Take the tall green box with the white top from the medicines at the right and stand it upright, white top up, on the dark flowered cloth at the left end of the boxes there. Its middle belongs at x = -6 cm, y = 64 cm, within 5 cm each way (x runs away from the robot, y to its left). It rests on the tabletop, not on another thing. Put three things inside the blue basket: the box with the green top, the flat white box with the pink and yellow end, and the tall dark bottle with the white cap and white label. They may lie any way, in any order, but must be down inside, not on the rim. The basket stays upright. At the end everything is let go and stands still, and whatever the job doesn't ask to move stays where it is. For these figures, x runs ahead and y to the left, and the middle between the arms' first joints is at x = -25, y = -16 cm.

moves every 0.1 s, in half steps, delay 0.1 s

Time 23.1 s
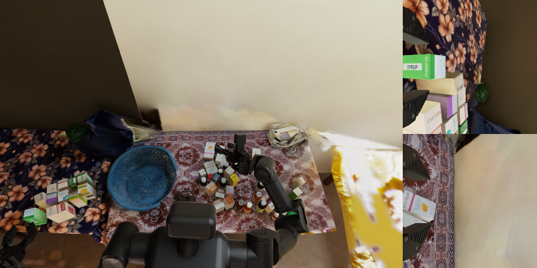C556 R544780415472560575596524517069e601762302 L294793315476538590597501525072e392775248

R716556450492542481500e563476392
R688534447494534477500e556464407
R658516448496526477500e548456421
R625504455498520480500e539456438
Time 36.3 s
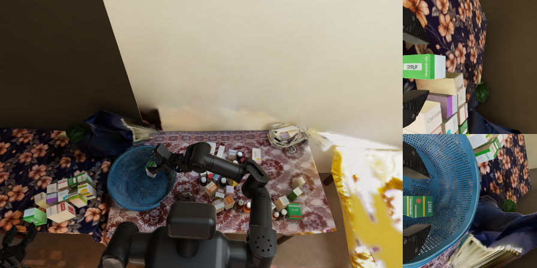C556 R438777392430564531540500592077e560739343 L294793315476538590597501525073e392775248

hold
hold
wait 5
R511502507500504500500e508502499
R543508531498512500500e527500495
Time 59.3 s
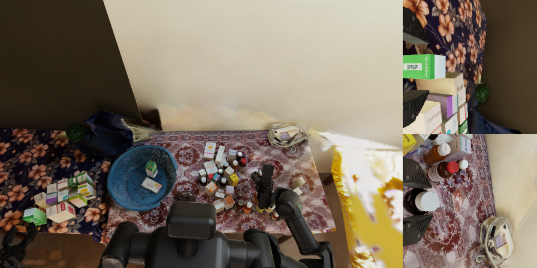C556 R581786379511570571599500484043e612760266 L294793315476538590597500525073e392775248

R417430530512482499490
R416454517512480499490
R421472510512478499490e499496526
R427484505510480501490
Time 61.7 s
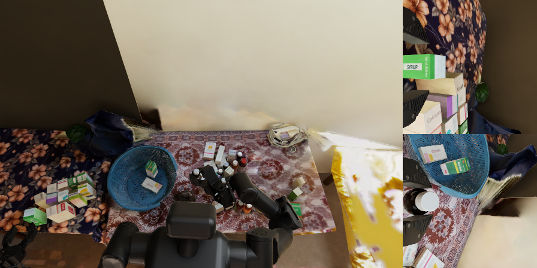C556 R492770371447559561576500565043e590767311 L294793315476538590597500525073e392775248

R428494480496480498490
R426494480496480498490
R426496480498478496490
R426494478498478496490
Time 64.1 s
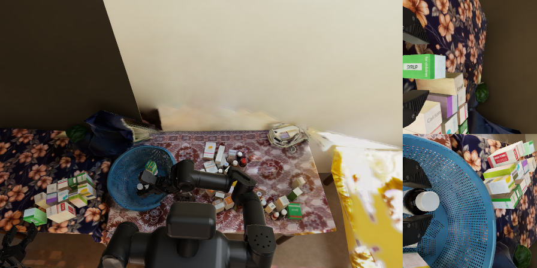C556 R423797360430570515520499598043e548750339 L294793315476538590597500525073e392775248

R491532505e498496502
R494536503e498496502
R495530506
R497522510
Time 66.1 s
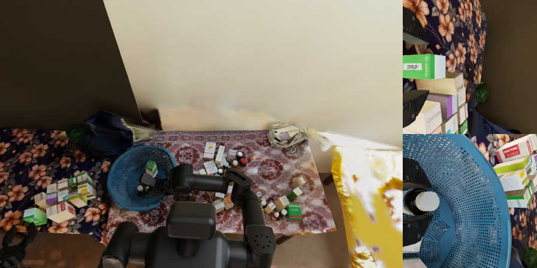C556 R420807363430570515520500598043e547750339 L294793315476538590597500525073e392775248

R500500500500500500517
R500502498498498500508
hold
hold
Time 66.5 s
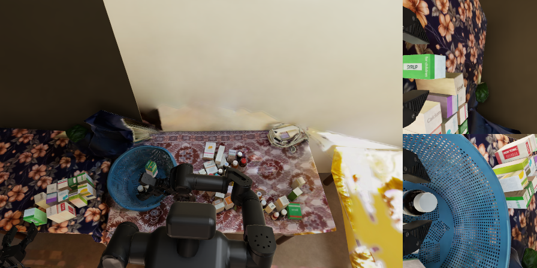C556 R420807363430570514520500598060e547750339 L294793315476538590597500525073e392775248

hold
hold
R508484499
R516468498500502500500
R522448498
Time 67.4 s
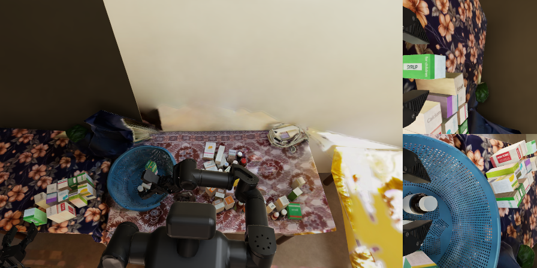C556 R427792360430570514520501598061e553745341 L294793315476538590597500525073e392775248

R532416499
R520446502
R508478505
hold
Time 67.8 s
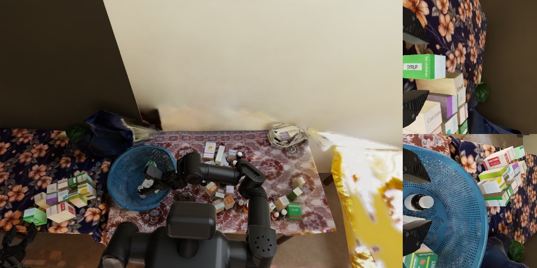C556 R431781361430570515521500598061e556740343 L294793315476538590597500525073e392775248

hold
hold
hold
hold
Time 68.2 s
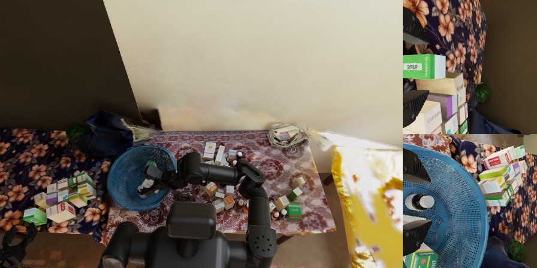C556 R431781361430570515521500598061e556740343 L294793315476538590597500525073e392775248

hold
hold
hold
hold
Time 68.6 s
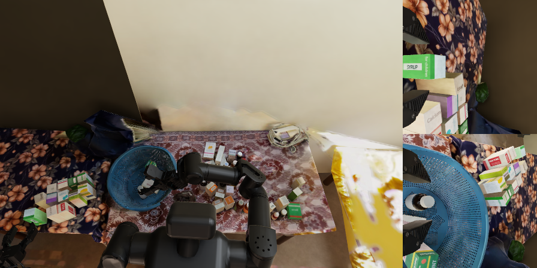C556 R431781361430570515521500598061e556740343 L294793315476538590597500525073e392775248

hold
hold
hold
hold
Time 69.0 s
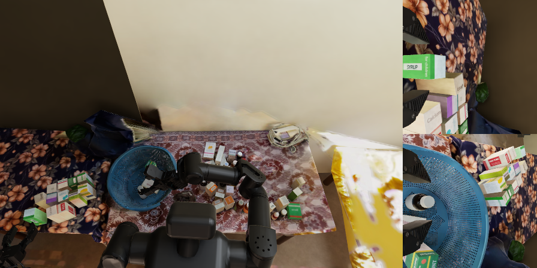C556 R431781361430570515521500598061e556740343 L294793315476538590597500525073e392775248

done
